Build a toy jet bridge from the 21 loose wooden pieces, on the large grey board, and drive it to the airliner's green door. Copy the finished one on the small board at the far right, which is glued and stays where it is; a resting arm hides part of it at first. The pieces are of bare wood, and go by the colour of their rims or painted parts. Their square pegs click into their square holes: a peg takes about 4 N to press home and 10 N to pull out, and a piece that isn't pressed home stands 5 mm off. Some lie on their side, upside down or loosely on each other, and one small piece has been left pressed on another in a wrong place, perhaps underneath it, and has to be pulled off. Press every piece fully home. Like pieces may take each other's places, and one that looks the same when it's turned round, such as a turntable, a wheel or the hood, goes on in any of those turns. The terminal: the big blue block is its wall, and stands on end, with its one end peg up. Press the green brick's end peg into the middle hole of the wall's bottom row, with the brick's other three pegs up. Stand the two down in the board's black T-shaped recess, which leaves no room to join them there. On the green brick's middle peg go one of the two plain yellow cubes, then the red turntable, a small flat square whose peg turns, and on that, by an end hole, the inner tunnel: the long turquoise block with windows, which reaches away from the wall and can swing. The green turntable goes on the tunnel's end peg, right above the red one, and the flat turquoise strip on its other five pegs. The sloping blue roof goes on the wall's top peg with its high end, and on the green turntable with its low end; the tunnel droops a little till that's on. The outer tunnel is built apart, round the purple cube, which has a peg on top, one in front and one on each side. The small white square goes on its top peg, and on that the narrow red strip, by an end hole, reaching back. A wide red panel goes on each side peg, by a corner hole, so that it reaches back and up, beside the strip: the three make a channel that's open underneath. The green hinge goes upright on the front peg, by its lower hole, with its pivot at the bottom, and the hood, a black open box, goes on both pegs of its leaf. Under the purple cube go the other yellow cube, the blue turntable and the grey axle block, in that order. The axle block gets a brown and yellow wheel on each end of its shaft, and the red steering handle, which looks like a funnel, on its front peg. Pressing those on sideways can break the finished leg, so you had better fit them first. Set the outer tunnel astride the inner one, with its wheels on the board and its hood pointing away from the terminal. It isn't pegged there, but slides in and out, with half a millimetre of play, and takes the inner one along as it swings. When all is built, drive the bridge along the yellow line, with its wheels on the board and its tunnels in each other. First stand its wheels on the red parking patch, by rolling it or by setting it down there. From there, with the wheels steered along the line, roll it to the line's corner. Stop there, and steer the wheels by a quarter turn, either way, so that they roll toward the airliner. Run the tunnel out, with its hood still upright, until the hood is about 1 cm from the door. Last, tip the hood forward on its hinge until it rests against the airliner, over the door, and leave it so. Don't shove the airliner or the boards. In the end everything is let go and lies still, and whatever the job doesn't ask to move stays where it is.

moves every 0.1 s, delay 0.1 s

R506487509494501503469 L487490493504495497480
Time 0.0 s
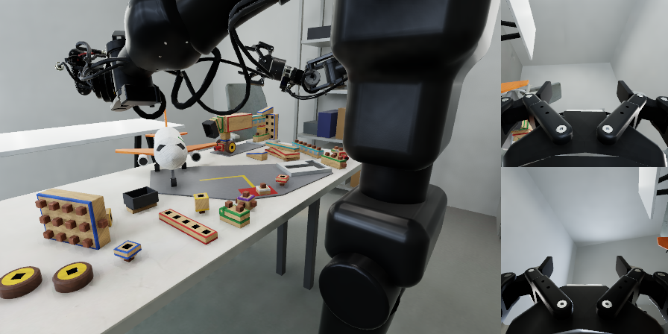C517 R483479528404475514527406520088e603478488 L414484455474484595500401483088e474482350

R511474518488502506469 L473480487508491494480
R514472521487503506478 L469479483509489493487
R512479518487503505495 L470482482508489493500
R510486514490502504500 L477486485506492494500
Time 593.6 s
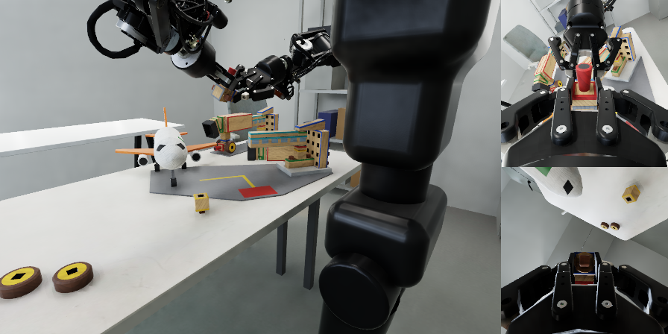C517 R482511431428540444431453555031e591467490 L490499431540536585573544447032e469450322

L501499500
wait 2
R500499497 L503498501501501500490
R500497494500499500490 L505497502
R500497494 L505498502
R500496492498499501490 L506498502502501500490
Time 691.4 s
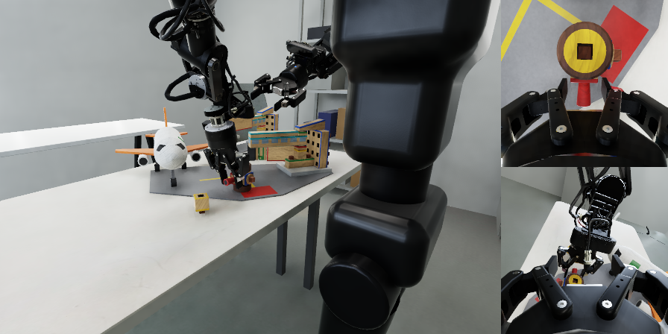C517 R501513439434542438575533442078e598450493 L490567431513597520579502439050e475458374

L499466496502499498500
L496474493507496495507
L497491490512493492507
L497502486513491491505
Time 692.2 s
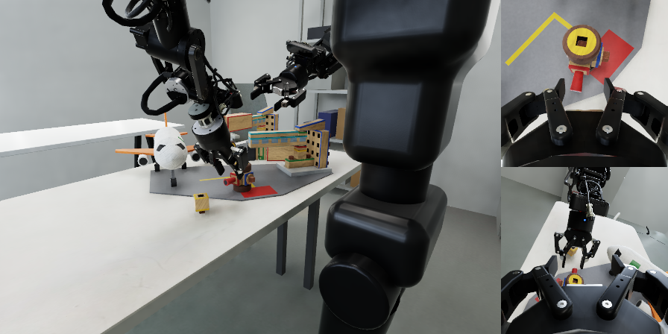C517 R501513439434542438575533442078e598450493 L489557426523581554590502457056e467458350

L494501485511486494500
L493500485511485495500
L492500484510484495500
L490499483509483496500
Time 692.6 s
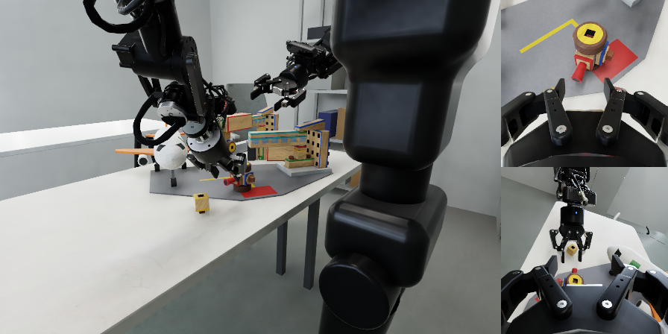C517 R501513439434542438575533442078e598450493 L486556422517571569597501474056e467462338

L490498483508483497500
L490498482507483498500
L489498482507483498500
L488497480507483498500
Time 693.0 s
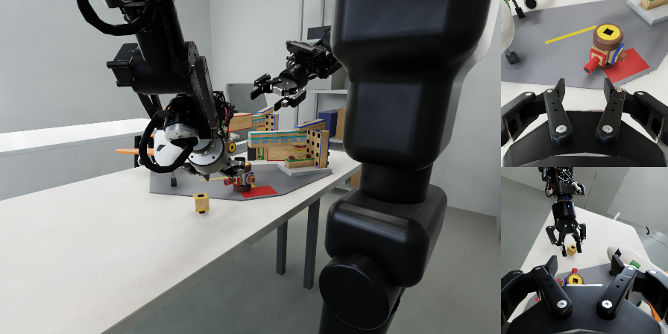C517 R501513439434542438575533442078e598450493 L481554417501561579600500499056e469464329

L487497479506483499500
L488498480505484500500
L491498483504487500500
L494498486503490499500
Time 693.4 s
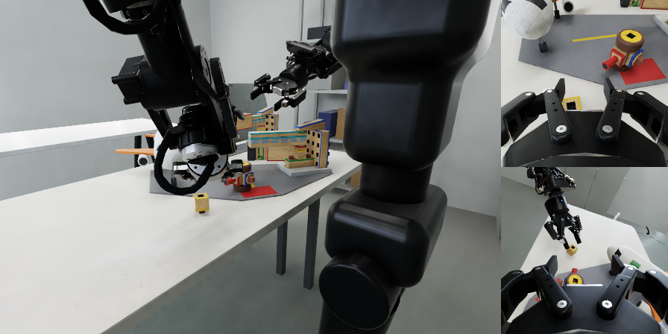C517 R501513439434542438575533442078e598450493 L475552410483554582598499520056e471466322

L496499491502493499500e507505486
L496502493501494500500e507508487
L496505492500494500500
L498506492500495500500
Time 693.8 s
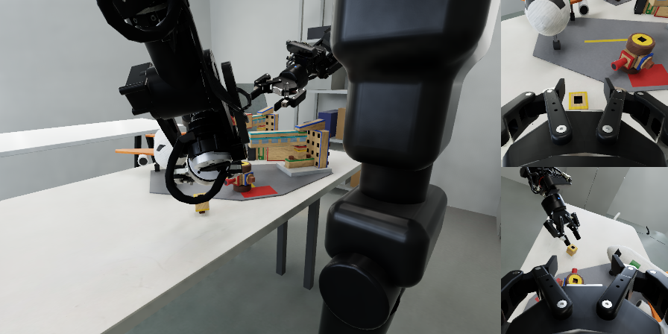C517 R501513439434542438575533442078e598450493 L472552407475552581595498530056e473469318

L498504494501496500500
L498504494501496500500
L497504495501496500500e508509490
L499503498e507507491
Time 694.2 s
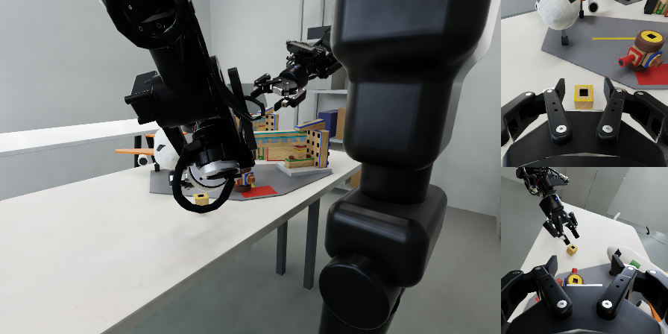C517 R501513439434542438575533442078e598450493 L471553406471550581594498535056e474470316

L501503497
L501501498
hold
hold
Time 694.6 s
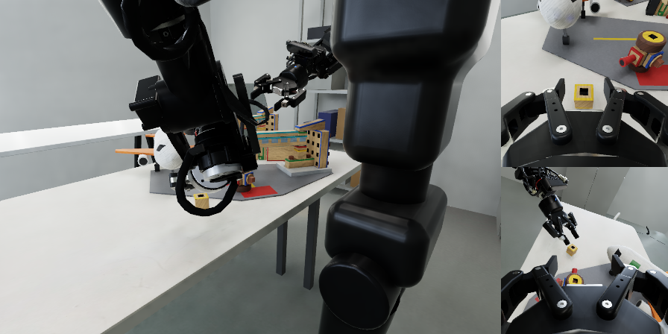C517 R501513439434542438575533442078e598450493 L471554405470551581593498536056e476473316

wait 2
L498508504
L497515507
L499514508
L500511508
L499509507e507514499
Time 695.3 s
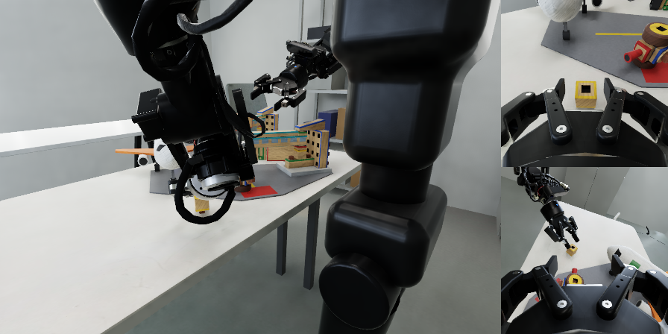C517 R501513439434542438575533442078e598450493 L470559407470551581593498536056e476476317

L500508506e508513497
L500509503
L501506502
L500504504
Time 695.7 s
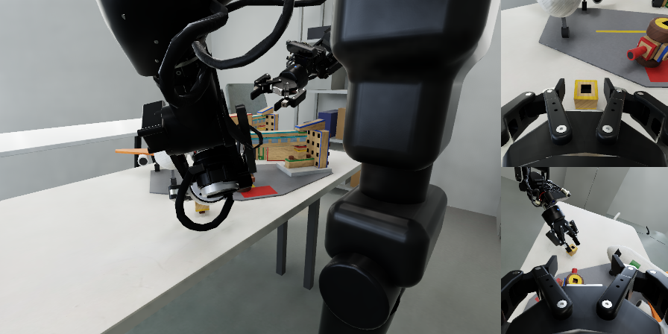C517 R501513439434542438575533442078e598450493 L469561409470551581593498536056e478480317

L500506504
L500507505e506510499
L501504503500500500460e506508497
L501502500500500500460
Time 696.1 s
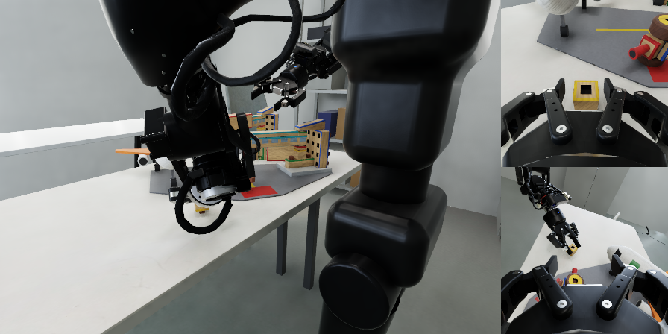C517 R501513439434542438575533442078e598450493 L469563410470551581593498536045e479481317

L501501500500500500460
L501500501500500500469
L501500501500500500469
L501500501501500499469
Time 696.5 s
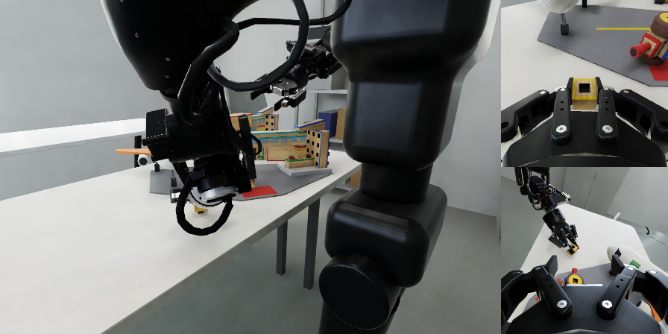C517 R501513439434542438575533442078e598450493 L469563410470551580593499536032e479482317

hold
hold
hold
hold
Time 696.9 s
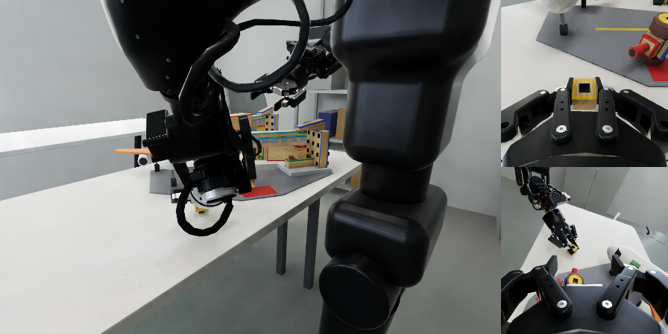C517 R501513439434542438575533442078e598450494 L469563410470551581593498536032e479481317

R499493496494503500469 L501485501499499499490
R498486492487506499469 L501470502498499497490
R499489494490505499478 L498473502
R500493496490506499495 L499487504497497493490
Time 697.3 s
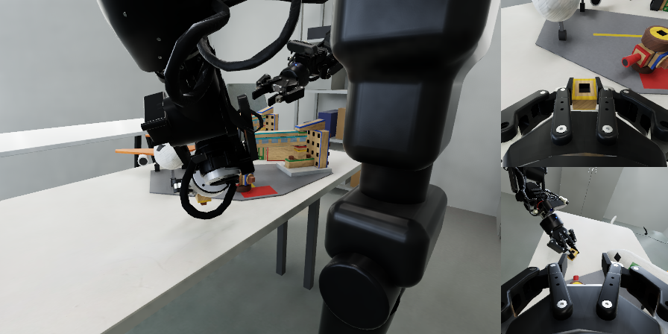C517 R500510437431536437572525435048e599451494 L470556411471553580593496536032e478477315

R498493495486509499500 L505496506494495486490
R499495494484511498500 L507491512495495484490
R499496495484511497500 L507492511496495484490
R500498497484511497500 L508492512497496484490
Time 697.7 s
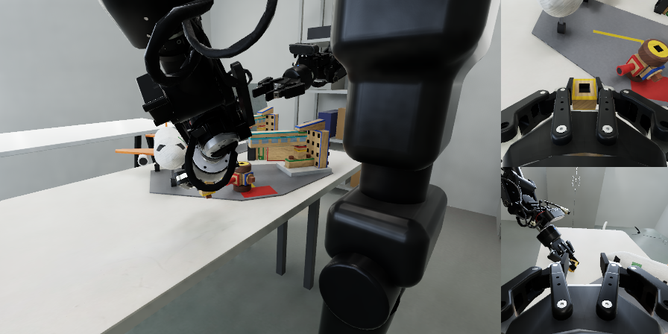C517 R499507436422525442561509422048e602455494 L472555414479566572587478545032e476473316

R500500498485512497500e511518499 L508492512497496483490
R500503500485513496500e512520498 L508491513498496483490
R500504501485513496500 L509490514498496483490
R501508502486513496500 L510489514499496483490
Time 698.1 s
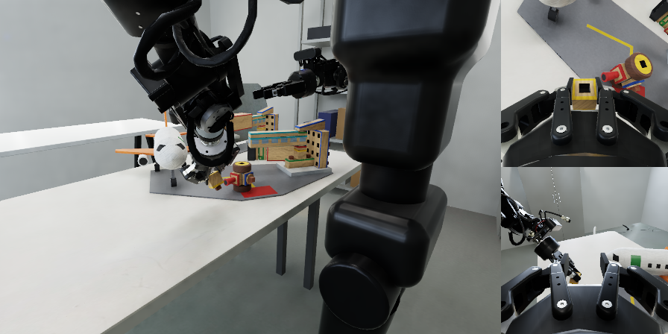C517 R498507438414517453546489412048e605461493 L476553418492573568575460552032e474472318

R501510502487513496500 L510488515501496483490
R501514502487513495500 L511488514501495482490
R502516503487513494500e510525493 L510487515501495482490
R496519501489512495500e506529491 L510485516502496483490
